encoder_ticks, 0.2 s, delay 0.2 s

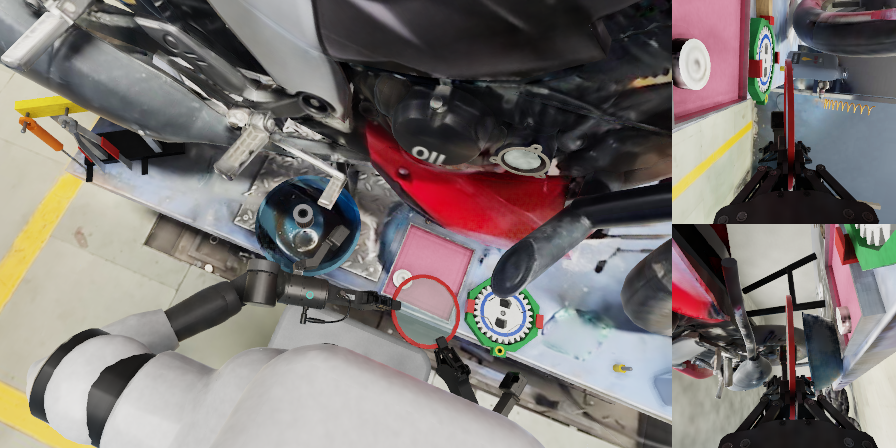R joints -42 30 -13 -87 91 27 57, 205 -135 86, 72 69 9, -7 19 -98, 5. L joints 19 34 30 -104 -94 37 -13, 233 -33 104, 24 -95 -20, 7 -19 98, 5. Camera 106 39 904, 28 12 -95, 38 -92 0
1570,2388,1895,1060,3088,2351,2692,5,2266,2435,2391,862,979,2471,1895,5

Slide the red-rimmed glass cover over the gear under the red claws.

1569,2388,1896,1058,3089,2351,2687,0,2266,2435,2391,862,979,2471,1896,19
